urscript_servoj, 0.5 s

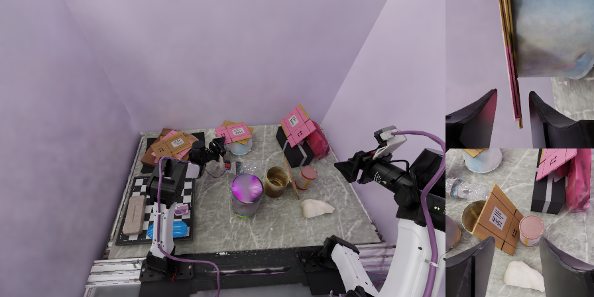R joints -31 46 73 -55 -44 -21, 220 -313 347, 90 26 -34, 28 -96 0, 48. L joints -17 128 69 47 37 99, 540 61 106, 57 -81 -16, -8 15 -99, 35. Camera -82 72 826, 63 -1 -78, -5 -100 -3
servoj([-0.5470, 0.8005, 1.2674, -0.9642, -0.7686, -0.3591]) # right
rq_move(117) # right
servoj([-0.2910, 2.2399, 1.2061, 0.8135, 0.6495, 1.7240]) # left
rq_move(155) # left

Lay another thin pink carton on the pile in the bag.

servoj([-0.2949, 2.2317, 1.2062, 0.7933, 0.6292, 1.7050]) # left
rq_move(255) # left
